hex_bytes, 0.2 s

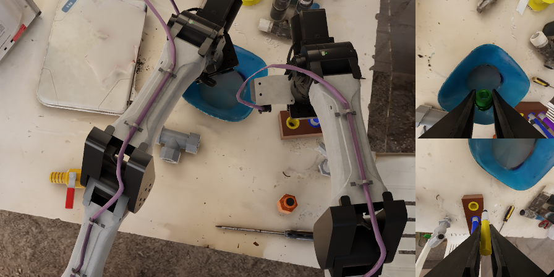R 179 868 292, 5 99 11, -7 -11 99, 13. L 12 905 374, 13 97 19, 94 -18 28, 25. Camera 990, 0 97 24, 100 0 0

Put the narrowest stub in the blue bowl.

7FB7F78008017FC80CFFF7FF8057F98027FF813D6D
